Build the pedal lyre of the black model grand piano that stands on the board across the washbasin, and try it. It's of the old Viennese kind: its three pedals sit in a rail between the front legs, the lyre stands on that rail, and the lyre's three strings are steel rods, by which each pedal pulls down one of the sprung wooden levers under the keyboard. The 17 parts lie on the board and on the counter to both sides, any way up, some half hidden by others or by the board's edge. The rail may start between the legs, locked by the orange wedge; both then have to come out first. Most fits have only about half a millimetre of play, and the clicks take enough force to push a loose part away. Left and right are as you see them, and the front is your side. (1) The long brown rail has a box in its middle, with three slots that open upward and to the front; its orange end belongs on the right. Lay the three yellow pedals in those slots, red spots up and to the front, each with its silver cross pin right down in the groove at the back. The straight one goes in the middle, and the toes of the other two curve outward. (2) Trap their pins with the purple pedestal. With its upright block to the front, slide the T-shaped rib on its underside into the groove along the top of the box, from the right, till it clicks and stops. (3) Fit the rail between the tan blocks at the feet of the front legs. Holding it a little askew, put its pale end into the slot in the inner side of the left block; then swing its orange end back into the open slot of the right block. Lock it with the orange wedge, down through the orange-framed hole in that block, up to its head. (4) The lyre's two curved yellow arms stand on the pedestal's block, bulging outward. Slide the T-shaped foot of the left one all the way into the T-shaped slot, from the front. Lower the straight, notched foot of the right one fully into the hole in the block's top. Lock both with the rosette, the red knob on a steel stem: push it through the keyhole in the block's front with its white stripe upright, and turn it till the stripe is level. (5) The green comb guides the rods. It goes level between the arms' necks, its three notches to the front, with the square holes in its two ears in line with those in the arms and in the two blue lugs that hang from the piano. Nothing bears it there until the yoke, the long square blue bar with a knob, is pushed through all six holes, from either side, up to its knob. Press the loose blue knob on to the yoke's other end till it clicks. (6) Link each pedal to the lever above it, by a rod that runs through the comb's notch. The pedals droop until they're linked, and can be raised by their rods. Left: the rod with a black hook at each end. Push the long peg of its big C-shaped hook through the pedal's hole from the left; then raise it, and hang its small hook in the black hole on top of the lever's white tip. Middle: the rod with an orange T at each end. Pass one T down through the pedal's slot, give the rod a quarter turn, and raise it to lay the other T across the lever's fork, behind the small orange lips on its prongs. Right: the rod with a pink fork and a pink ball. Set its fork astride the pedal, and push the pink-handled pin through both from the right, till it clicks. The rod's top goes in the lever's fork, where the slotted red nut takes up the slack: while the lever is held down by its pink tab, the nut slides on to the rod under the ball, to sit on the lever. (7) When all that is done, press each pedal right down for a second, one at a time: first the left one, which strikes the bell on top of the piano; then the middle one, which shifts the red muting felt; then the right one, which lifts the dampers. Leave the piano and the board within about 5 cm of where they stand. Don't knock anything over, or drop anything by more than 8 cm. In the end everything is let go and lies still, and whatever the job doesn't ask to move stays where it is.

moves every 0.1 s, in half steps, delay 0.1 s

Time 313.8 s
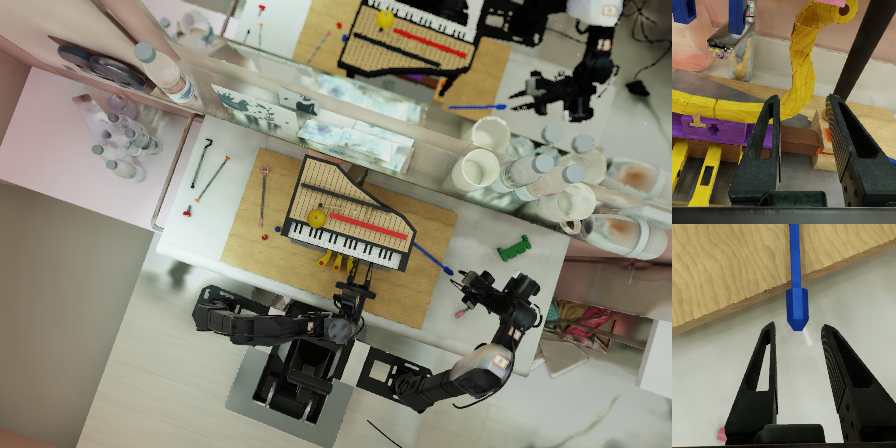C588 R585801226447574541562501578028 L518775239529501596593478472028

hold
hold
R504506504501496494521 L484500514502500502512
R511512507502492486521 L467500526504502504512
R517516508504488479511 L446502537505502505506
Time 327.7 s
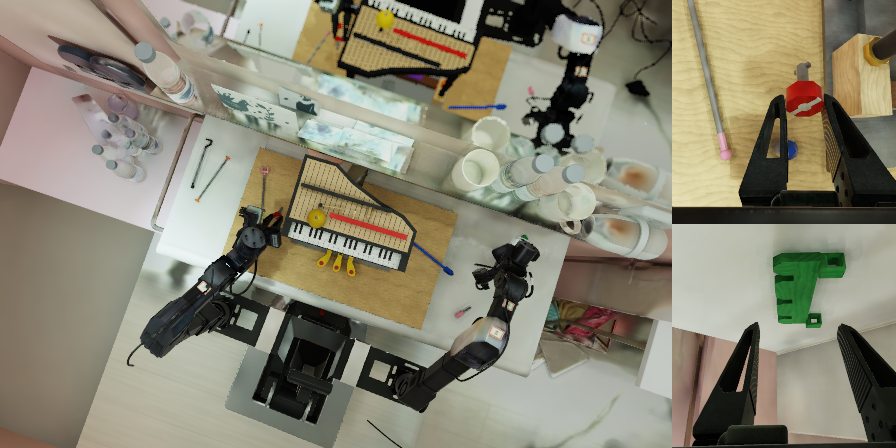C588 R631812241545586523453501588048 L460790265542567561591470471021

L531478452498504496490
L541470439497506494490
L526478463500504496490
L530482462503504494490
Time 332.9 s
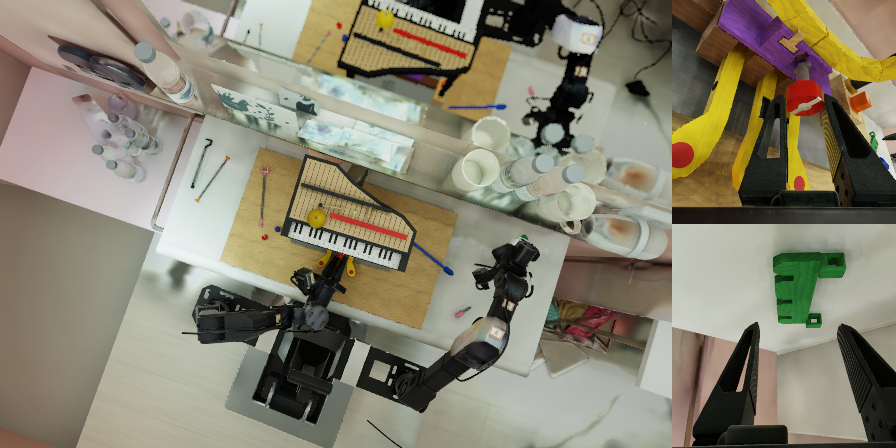C588 R631812241545586523453501588048 L504791240547518586566428479021

L501502510
L501502510
L503502510
L503502510
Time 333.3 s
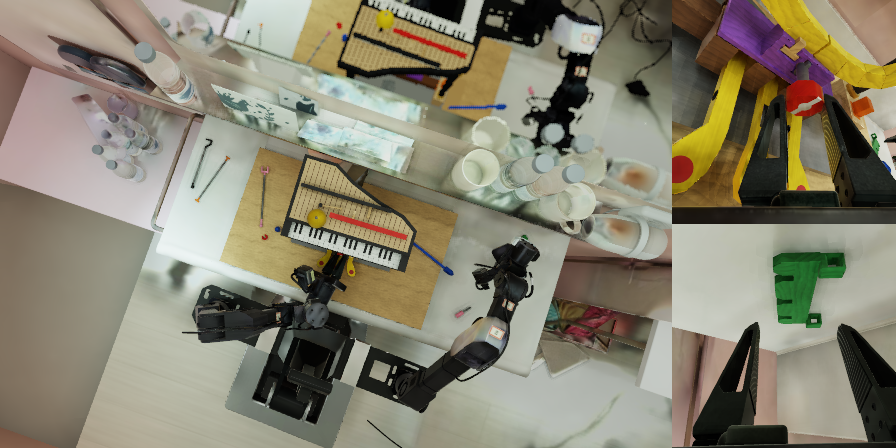C588 R631812241545586523453501588048 L504791242547518586566428479021

L503502510
L505502511
L506502513
L503502510
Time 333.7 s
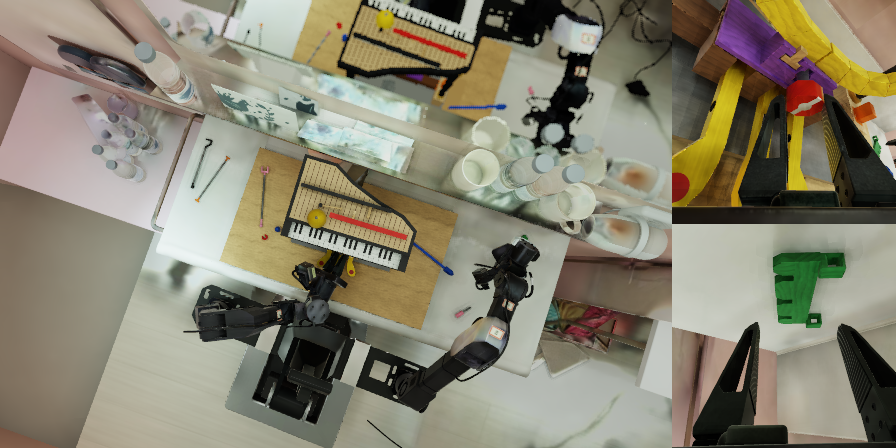C588 R631812241545586523453501588048 L504791244547518586566428479021

L503502508
L505502511
L505502509
L503502510
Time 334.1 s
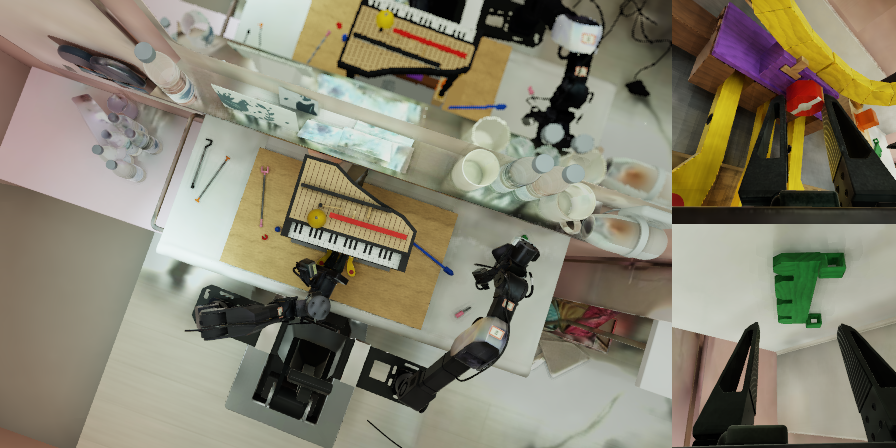C588 R631812241545586523453501588048 L505791246547518586566428479021

L503502510
L503502508
L502502504
L500500500
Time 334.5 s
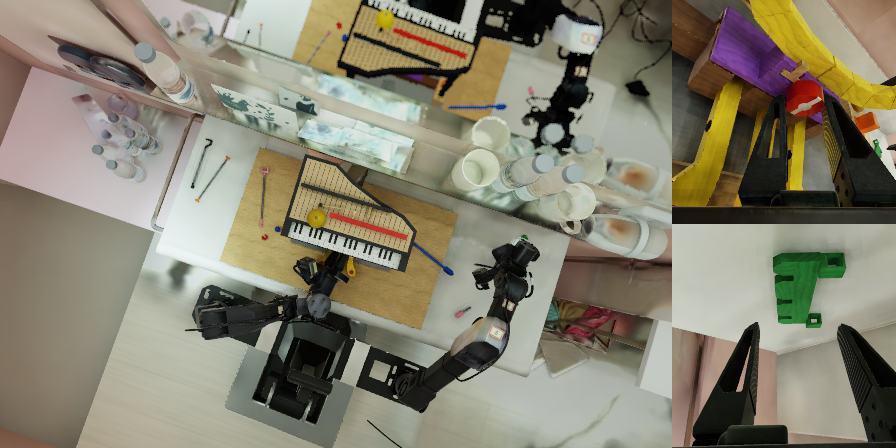C588 R631812241545586523453501588048 L505791247547518586566428479021

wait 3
L500498500
L498496502
L498496502
L496496504
L498498504
L499498506
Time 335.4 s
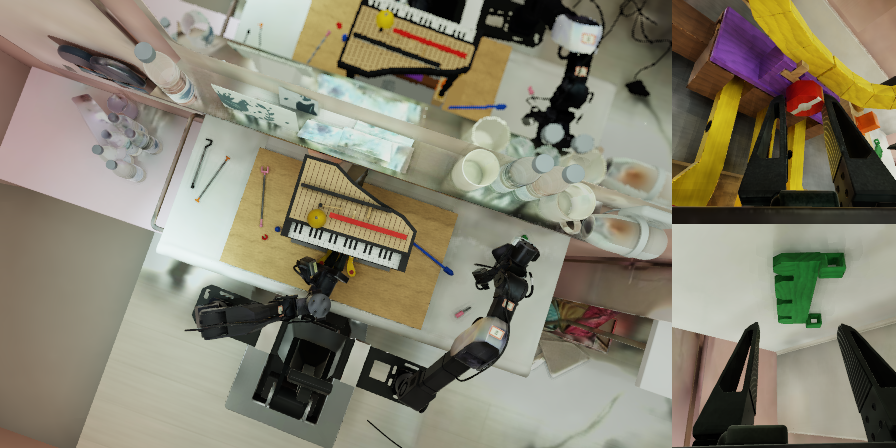C588 R631812241545586523453501588048 L505791247548518586567429478021

L499498508
L499498508
L499498508
L499498508
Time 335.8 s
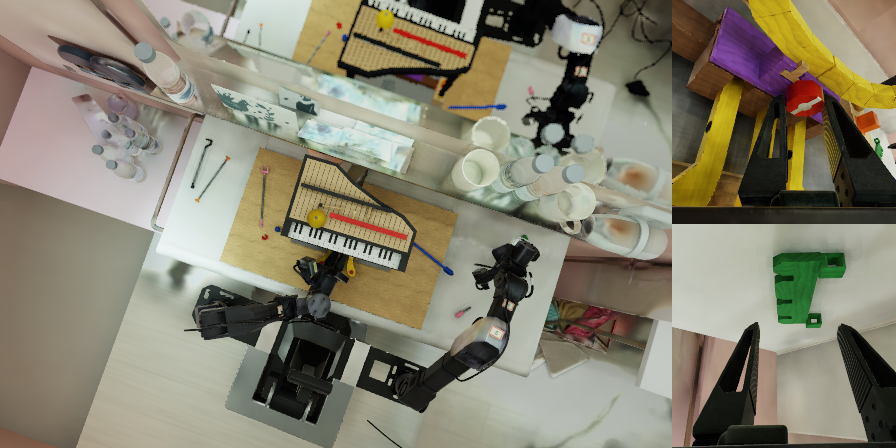C588 R631812241545586523453501588048 L505791247548519586567429478021

L499498508
L499496506
L500500500
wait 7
L500498496503502510490
L497498494506502519490
L499498494507500527490
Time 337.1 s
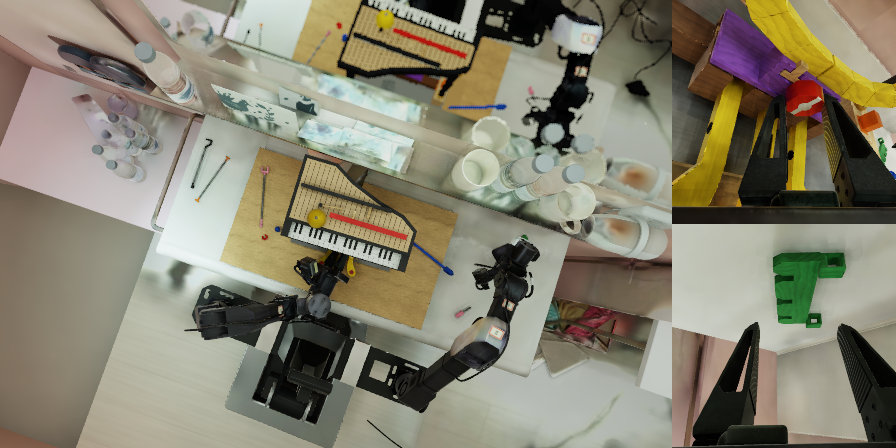C588 R631812241545586523453501588048 L505791247547519586570432477021

L500500496508500533490
L500502498510500537490
L500504496511502539490
L500502496511500539490
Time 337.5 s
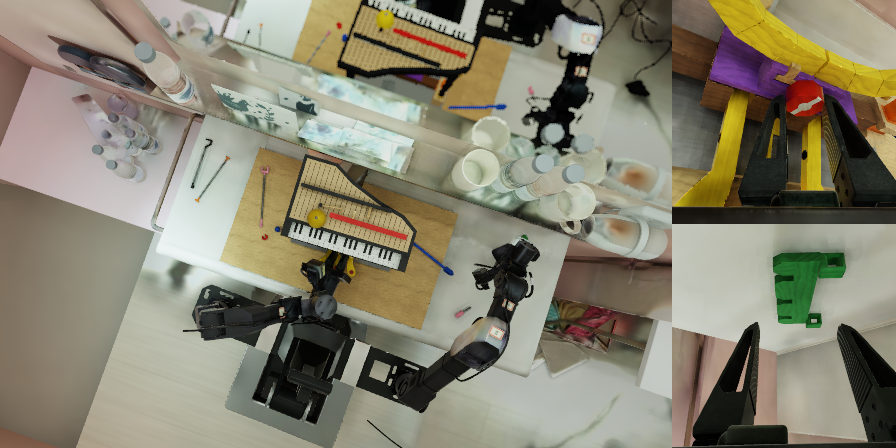C588 R631812241545586523453501588048 L505791247542523588584452473021

L500500498510498537490
L500502498510500537490
L500502498510500537490
L500500498510500537490
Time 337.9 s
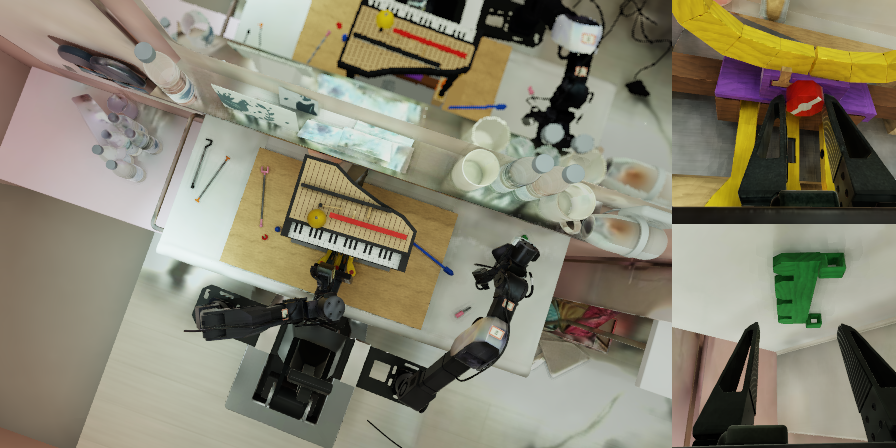C588 R631812241545586523453501588048 L504791247533527590594481471021

L500500498511500539490
L500500498510500537490
L500500496510500537490
L500500496510500537490
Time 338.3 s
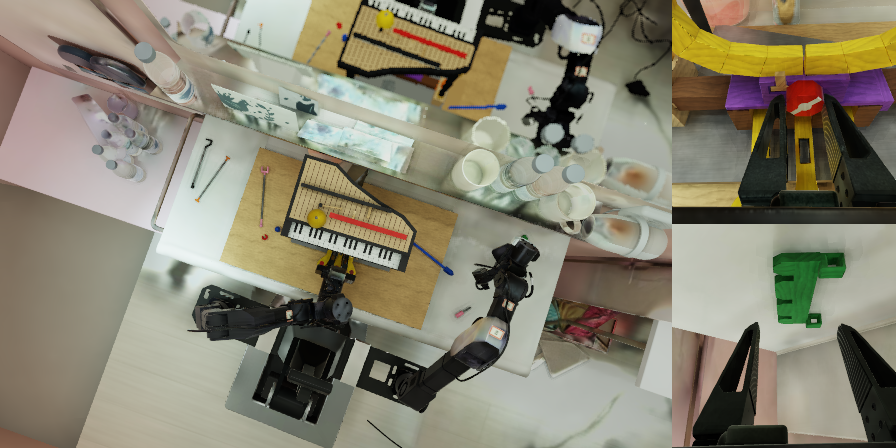C588 R631812241545586523453501588048 L503791247527528592595506471021

L500500498510500537490
L500500498512498537490
L500500498512498537490
L500500498510500537490
